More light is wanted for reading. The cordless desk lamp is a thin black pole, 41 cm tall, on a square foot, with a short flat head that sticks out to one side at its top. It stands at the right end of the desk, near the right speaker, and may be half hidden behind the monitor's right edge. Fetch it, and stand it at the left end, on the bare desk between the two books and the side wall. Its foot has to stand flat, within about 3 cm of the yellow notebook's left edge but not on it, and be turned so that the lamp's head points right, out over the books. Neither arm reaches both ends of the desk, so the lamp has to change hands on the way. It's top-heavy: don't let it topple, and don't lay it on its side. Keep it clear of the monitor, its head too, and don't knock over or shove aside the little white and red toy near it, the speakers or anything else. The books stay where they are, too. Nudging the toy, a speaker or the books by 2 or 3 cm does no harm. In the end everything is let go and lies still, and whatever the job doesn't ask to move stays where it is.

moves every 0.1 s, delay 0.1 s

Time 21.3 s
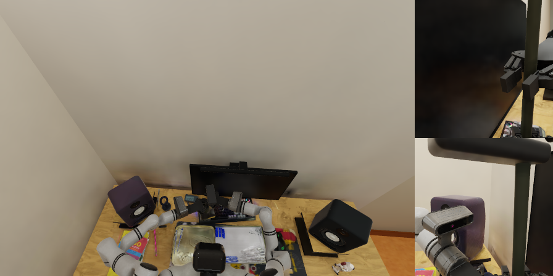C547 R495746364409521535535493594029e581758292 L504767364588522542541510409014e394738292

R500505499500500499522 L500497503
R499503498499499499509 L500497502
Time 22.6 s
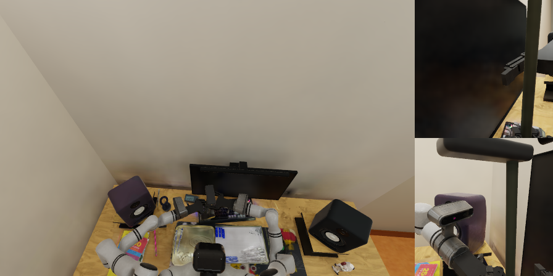C547 R504747360409523534534494594061e586757288 L503766363587522544543510410014e393738290

R531500488 L467502487500491501490
R529500489 L465503486500491501490
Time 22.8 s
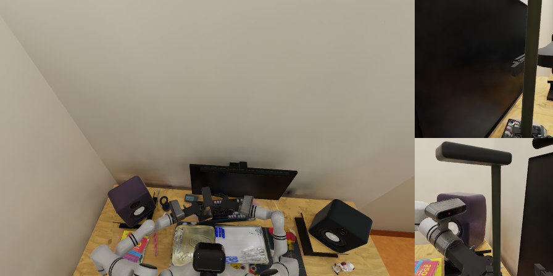C547 R510747358409523534534493594061e589757285 L498765361585521548547510412014e390737283

R528501490 L465504486500491501490
R516501494 L466504485499491500490
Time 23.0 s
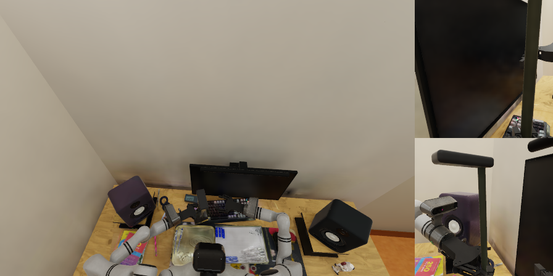C547 R516747356409523534534493594061e591756283 L491765358582521554553511416014e388737274

R506500499 L467504484499492500490
L467504483499492500490
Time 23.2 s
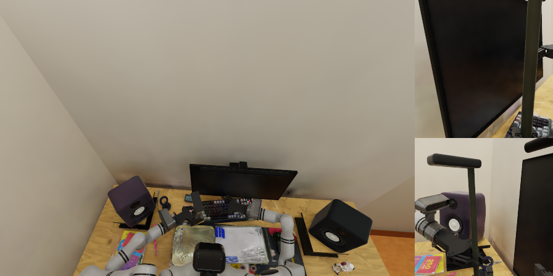C547 R518747355409523535534493594061e593756281 L484766355578521559558511419014e388736264

L468503483499492500490
L469503482499492500490
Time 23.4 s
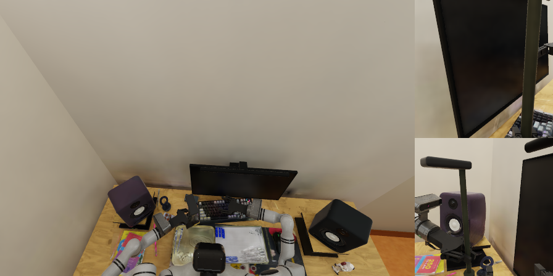C547 R518747355409523535534493594061e593756281 L477766351574522563562511423014e389735254

L469503483499492499490
L469503482498492499490
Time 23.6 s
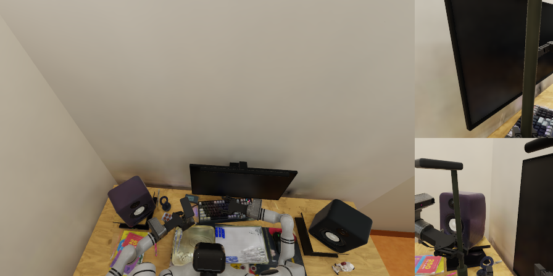C547 R518747355409523535534493594061e593756281 L470766348571522567567512426014e391734244

L469502482498491499490
L470502482499492499490
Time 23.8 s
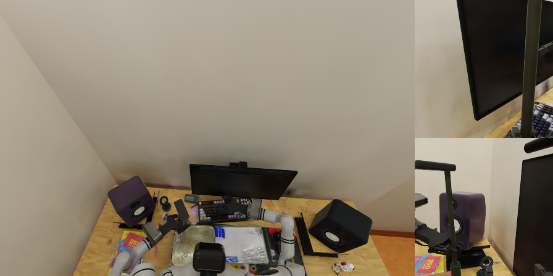C547 R518747355409523535534493594061e593756281 L464766345566522572571511431014e395733236

L471502482499492499490
L469503483499491499490
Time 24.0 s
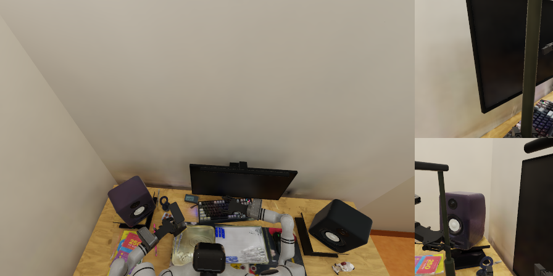C547 R518747355409523535534493594061e593756281 L457766341562522575575511435014e400731228

L469503483499491499490
L469502484499492498490
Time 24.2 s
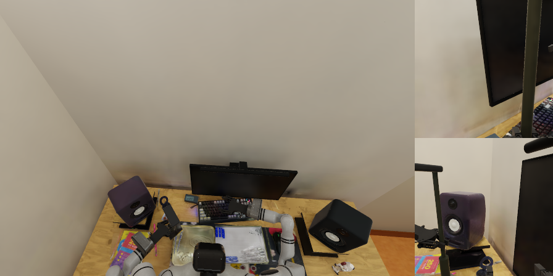C547 R518747355409523535534493594061e593756281 L451767338557522579579512440014e405729222

L469502483499492498490
L469501484499491499490
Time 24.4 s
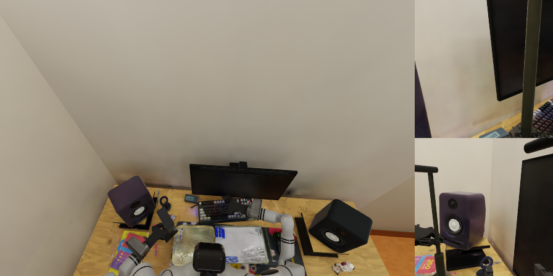C547 R518747355409523535534493594061e593756281 L444767335552522582582511444014e409727218

L470501484499492499490
L469502485500492499490
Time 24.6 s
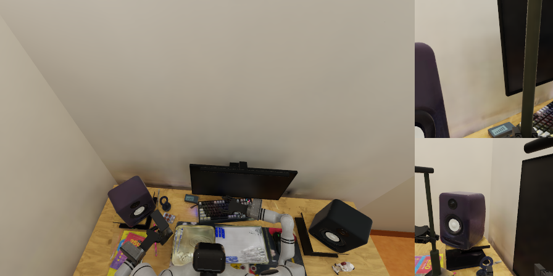C547 R518747355409523535534493594061e593756281 L437767331547523585586511450014e413726215

L469502485500491499490
L469501486500491498490
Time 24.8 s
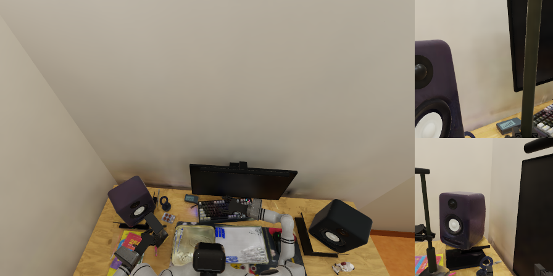C547 R518747355409523535534493594061e593756281 L431768328542523588589511455014e416724213

L468500487500492498490
L468500488500492499490
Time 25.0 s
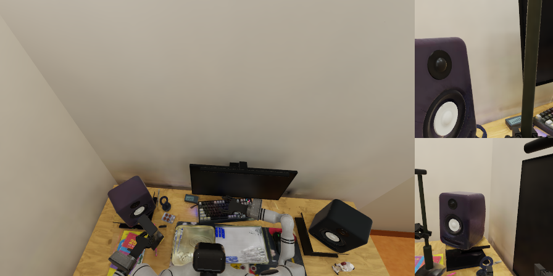C547 R518747355409523535534493594061e593756281 L424768325536522590591510461014e419724211

L469500488500492499490
L468500488500491499490
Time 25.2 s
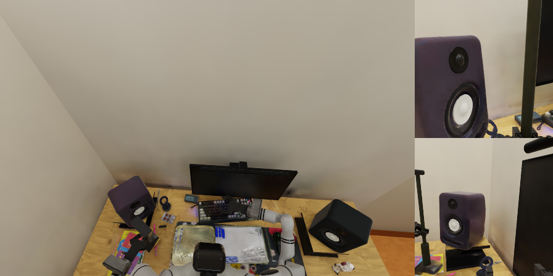C547 R518747355409523535534493594061e593756281 L417769323531523592594510466014e420723210

L467500489500491499490
L467500491500491499490
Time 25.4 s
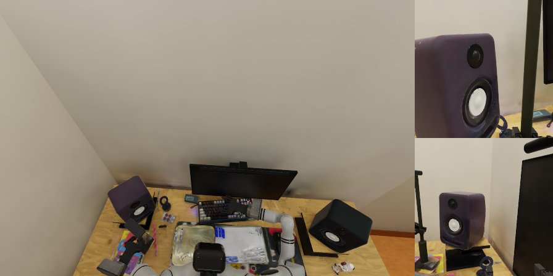C547 R518747355409523535534493594061e593756281 L410769321525523594596510473014e422723210

L467500492501492500490
L467499492501492499490
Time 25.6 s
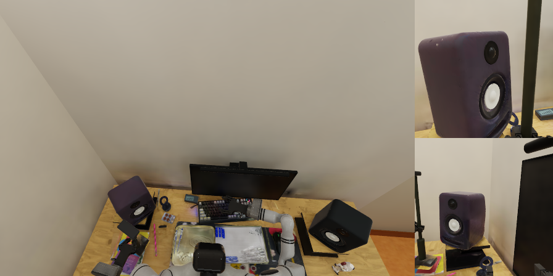C547 R518747355409523535534493594061e593756281 L403769319518523596597510479014e422723210

L467499494501491499490
L467499495501491499490
